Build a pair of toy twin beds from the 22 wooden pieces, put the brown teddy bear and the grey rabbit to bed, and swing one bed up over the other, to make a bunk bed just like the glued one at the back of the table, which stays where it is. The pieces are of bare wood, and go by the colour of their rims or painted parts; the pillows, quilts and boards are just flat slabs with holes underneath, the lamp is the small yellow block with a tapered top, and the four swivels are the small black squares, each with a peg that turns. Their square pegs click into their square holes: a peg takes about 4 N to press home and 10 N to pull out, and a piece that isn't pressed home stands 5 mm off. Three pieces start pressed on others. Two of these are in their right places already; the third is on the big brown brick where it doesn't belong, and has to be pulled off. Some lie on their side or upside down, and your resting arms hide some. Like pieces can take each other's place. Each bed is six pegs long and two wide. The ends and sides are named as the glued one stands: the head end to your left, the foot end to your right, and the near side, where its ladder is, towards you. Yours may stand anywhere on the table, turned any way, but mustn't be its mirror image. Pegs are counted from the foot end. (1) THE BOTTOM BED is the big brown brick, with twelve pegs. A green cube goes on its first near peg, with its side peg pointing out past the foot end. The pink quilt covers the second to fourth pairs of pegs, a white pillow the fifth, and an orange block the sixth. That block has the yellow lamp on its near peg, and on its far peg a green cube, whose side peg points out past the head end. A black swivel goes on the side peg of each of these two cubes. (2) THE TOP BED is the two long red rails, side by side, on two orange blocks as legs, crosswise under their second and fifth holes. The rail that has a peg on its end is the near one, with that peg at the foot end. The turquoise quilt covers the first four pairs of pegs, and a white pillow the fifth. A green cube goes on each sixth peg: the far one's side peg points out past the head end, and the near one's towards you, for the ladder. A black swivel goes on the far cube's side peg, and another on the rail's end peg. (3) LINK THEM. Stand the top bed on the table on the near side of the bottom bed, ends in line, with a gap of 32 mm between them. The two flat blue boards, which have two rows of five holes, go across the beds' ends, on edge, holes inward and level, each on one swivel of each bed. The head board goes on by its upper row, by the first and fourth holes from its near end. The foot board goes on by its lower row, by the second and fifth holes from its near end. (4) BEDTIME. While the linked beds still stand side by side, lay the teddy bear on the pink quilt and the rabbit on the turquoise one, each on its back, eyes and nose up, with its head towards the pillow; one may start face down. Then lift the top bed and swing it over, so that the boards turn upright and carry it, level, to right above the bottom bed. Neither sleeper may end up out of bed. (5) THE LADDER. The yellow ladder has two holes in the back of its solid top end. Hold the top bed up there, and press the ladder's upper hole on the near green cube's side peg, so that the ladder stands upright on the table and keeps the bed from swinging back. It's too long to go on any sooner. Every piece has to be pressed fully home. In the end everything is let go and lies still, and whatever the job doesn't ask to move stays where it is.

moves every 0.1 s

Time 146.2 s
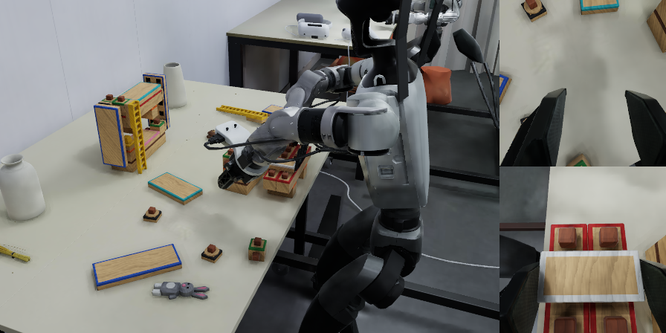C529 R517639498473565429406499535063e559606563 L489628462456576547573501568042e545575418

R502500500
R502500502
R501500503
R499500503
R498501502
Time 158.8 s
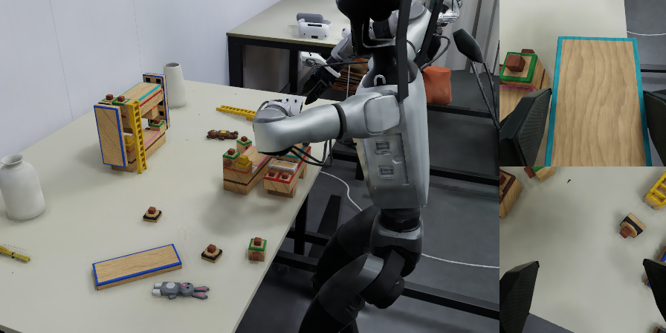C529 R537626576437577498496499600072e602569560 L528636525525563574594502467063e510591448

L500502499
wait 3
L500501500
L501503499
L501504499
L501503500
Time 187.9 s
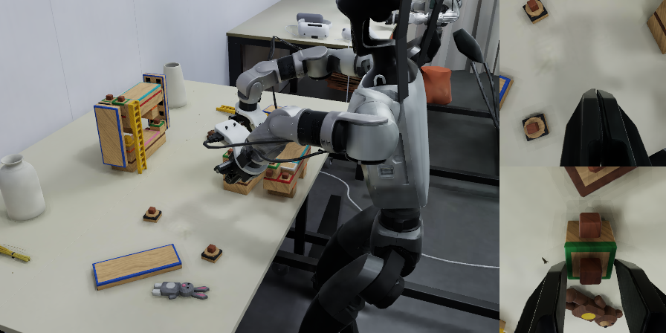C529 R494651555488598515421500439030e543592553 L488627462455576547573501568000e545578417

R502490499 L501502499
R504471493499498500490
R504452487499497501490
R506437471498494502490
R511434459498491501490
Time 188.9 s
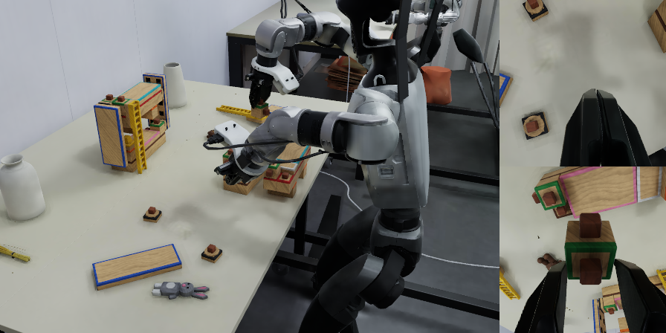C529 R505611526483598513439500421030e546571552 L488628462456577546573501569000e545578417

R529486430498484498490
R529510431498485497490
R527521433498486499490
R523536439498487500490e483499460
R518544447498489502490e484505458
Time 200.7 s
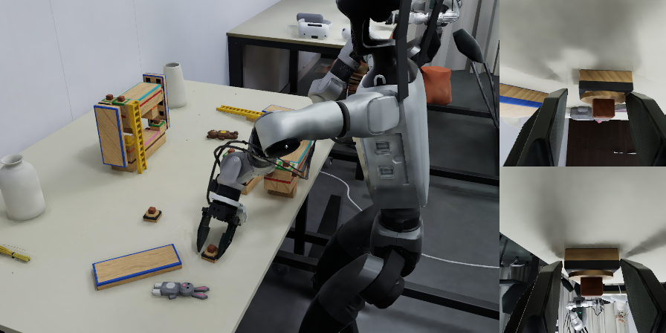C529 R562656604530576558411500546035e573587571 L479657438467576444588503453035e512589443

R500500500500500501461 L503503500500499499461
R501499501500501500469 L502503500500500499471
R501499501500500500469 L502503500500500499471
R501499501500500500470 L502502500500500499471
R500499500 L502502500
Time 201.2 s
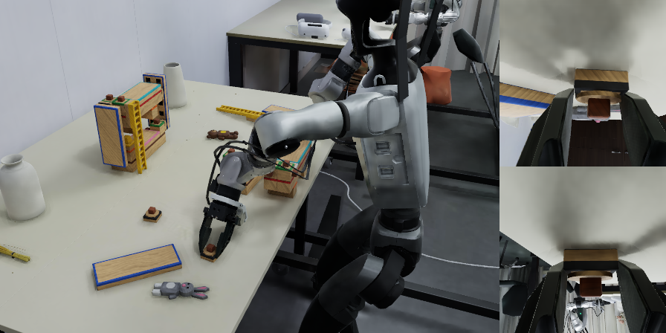C529 R562656604530576558411500546031e574587571 L479657438468576443589503454031e512589443

L502502500
L502502500
L502502500
L502502500
L502502500
R499494500 L502496501
R499488499 L502490502501501498490
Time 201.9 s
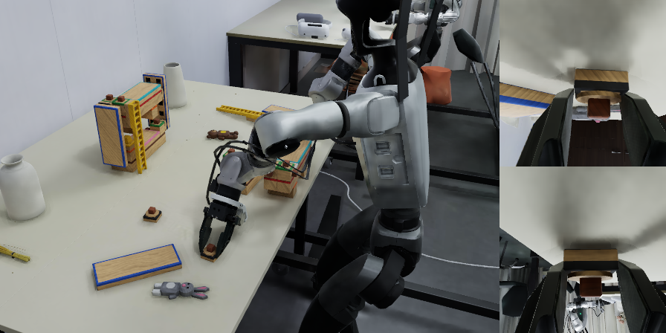C529 R562655604530576557412499547031e574586571 L480657439468576444588503453031e512589443

R486485485489499506490 L503483516512501493490
R475485471478498511490 L503477527522499489490
R458491451463496518490 L504479548535499482490
R447498436454495522490 L505482564544500478490
R439498429450494525490 L503481572550500476490
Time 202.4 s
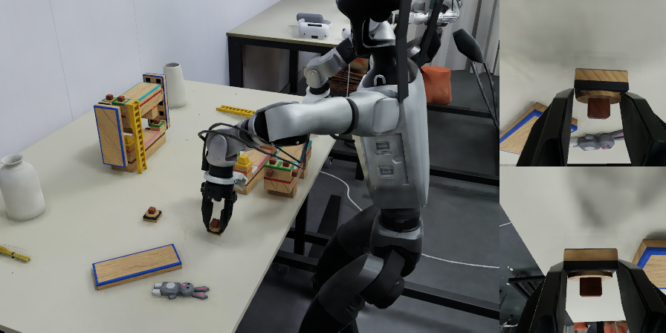C529 R549650589511597520411500546030e580580570 L482651455490598481589501455031e515582438

R437495429449496526490 L502478573552499476490
R435492429449496528490 L501477574553498477490
R436490430449497528490 L500475574552497477490
R436486433452498528490 L498472572551497479490
R437483437455499528490e477539499 L497469568548496481490
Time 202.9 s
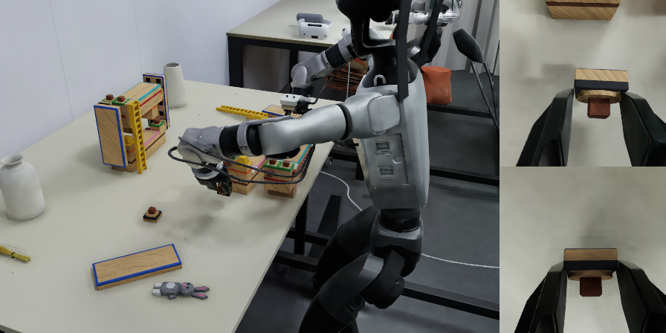C529 R526651558480584449409504541030e573586571 L486646486526582551591497458031e512590442

R453484455469501520490e484531497 L496474549534496488490
R464483471481502515490 L495478534521496495490
R477485487492501509490 L496485516510498499490
R488491492496500505490 L498490508505499500490
R493494497498500504490 L497492503
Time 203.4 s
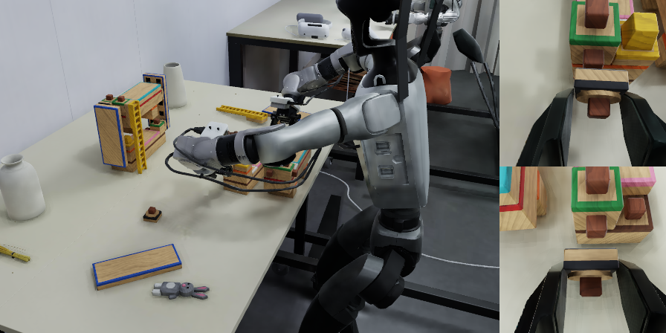C529 R517648548470567432409501541030e569594570 L487641498531565569591499460031e511596447

R495494497498500503490 L497493502
R495494498498500503490 L497493502
R495495498498500502490 L497493502
R496496498 L498494502
R498498498 L498495501
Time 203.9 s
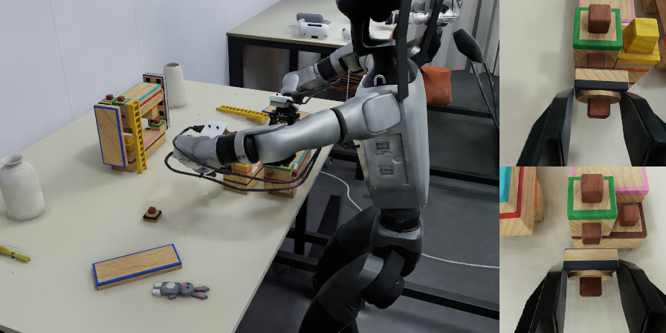C529 R516647548469566431409499541030e569594570 L486640498531565570592500460031e511596447

R499498499 L499497501
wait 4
R499500499
R498500498
R497500497
R497499497501500501490 L499501501500499500490
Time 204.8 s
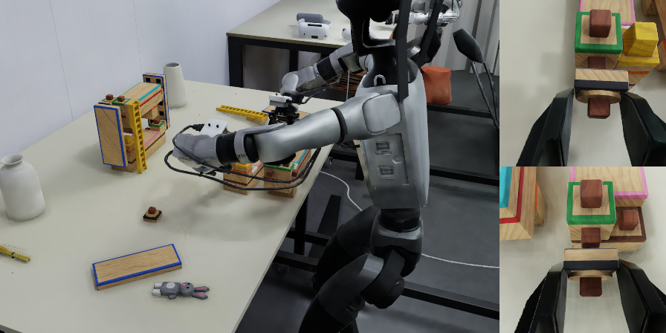C529 R515647547469565431409500541030e569594570 L486640498530564570592500460031e511596447

R498499498
hold
R500501502
R500501502
hold
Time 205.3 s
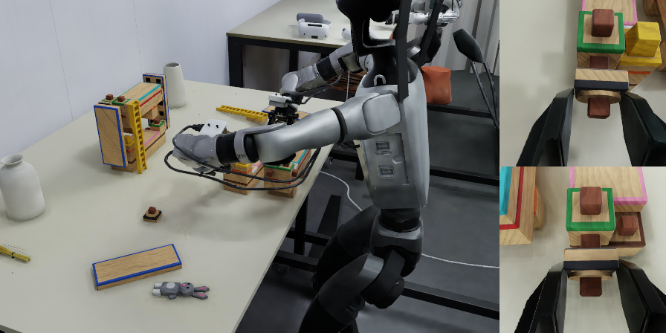C529 R515646547468565431409499541030e569594570 L486640498530564570592500461031e511596447

hold
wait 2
R500500499 L501500501
R499500498 L501501502500499499490
R498501497 L502501503
R498501497 L502500503
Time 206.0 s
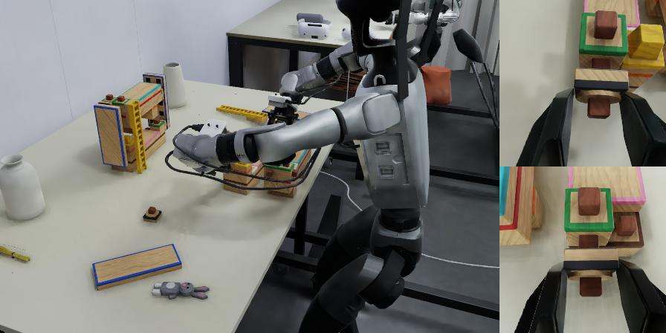C529 R514646546468566432409498541030e569593570 L486640499529564571593499462031e511596447

R498501496 L502500503
R499500495 L502500503
R499500496 L501499502
R499500496
R499501498
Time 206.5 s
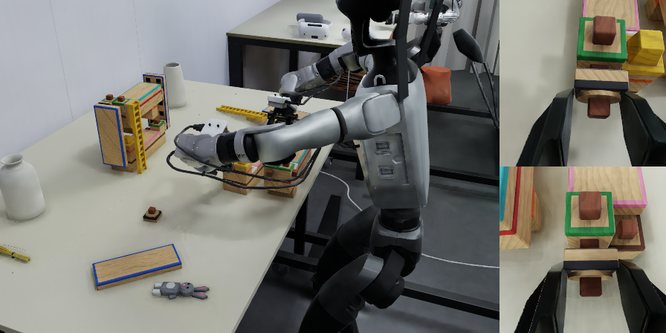C529 R514646546468566432409498541030e568593570 L486640500529564571593499463031e511595447

R499501498
hold
hold
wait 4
R497498493499500501490 L503498506501501500490
R494497487498499502490 L506497513502503500490
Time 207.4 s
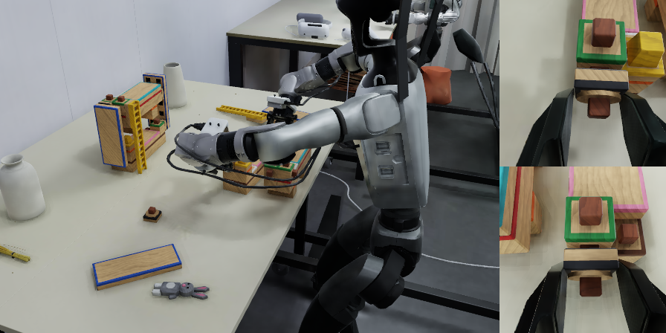C529 R514646545468565431409498541030e568594570 L486640501529564571593500462031e511595447

R493495485497498502490 L507497515503503499490
R493494484497497503490 L509497515504504499490
R495494487497497503490 L509497512503504499490
R496494488497497503490 L508496511503504499490
R496494489497497503490 L508496511503504499490
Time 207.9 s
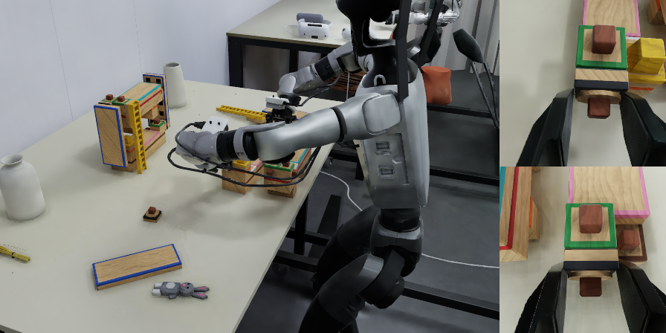C529 R513646543468565431409498541031e568593569 L486640502529564571593500462031e511595447

R496494489497497503490 L507496511503504499490
R498498495499499501490 L504499505501502500490
R501502502501501500490 L500502499499499500490
L502502500
L502501501
L501501501
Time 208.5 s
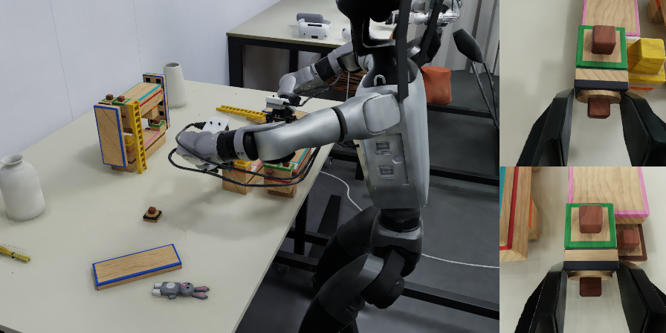C529 R513646543468565432409498541031e568593569 L487640501529565571593499463031e511595447

L501501502
L501501501
L502501502
L502500502
L502500501
L502500501
hold
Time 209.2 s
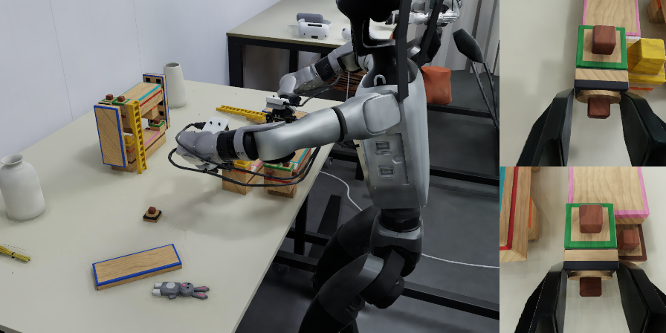C529 R513646543467565432409498541031e568593569 L486640501529565571593499463031e511595447

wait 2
R500500500500500499514 L501500501500501500514
R500500500500500499511 L501501501500501500512
R500500500500500499509 L500501501500501500509
R500498500 L497500497
R499497500 L497500497
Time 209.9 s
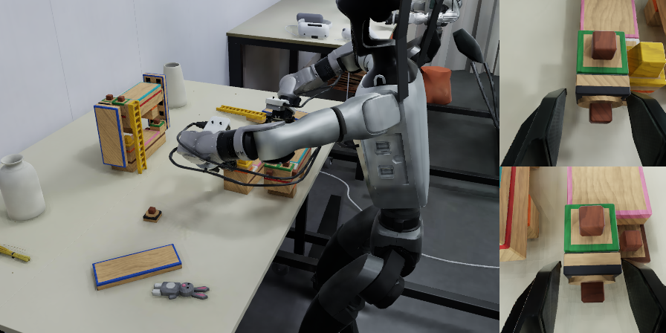C529 R513647543468566432409499542040e568594569 L487640503530564570592499461042e511595448

R499497500 L497500497
R499498501 L497500498
R499498501 L498500498
R500491503 L498494496
R501484504 L498488494500499500500
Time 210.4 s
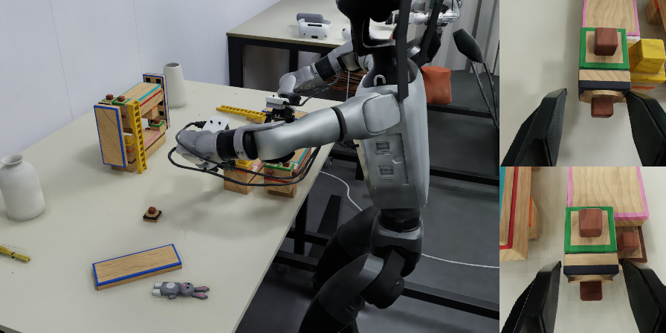C529 R513645544468566433409498541040e569592570 L486639501529565570592500462042e511594446

R504477512500507500500 L493480490501494500500
R505474517499514498500 L490476488502490500500
R505480527499530494500 L480483485505477502500
R504489531498542491500 L472492485508466503500
R505498538499551489500 L465502481511457504500
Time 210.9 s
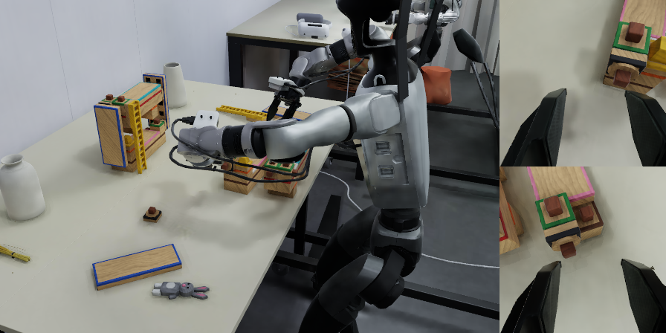C529 R515637557448570451432501573040e578583571 L477632494502561579600505493042e515590437

R506503537498552488500 L465507483512455503500
R507506540499553488512 L462510481512452504513
R508508541499553488512 L461510480512452505513
R509510538498550488507 L461513479512452505507
R509511536498547489500 L459513477512451506500
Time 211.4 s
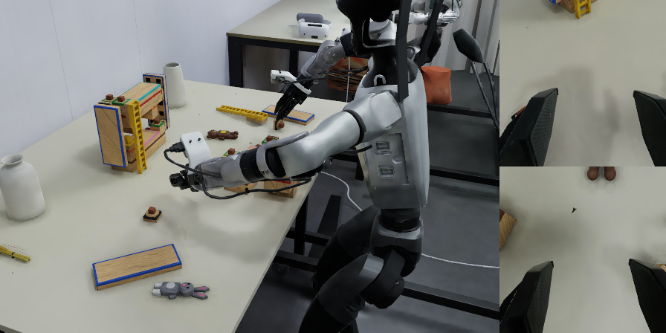C529 R518639575439579498503505600052e584580570 L460638484442547567578508562054e520593430

R508509527498536492500 L458516475512450506500
R505507518499525494500 L461520476512451505500
R503503515500519496500 L466518474509458505500
R492490516502516501500 L472515474507466504500
R488484524503522503500 L484509483503481503500
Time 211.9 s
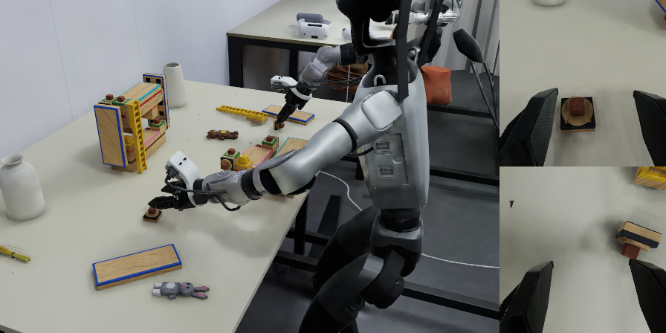C529 R521645582451586518540504591052e584592571 L445646477410535527529500596054e518605437

R497494528503528498500 L493504490501491501500
R505501529502529495500 L498501493499497500500
R509501531503526494500 L501503497
R508501520502516496500 L501503498
R504501508501507498500 L501502498
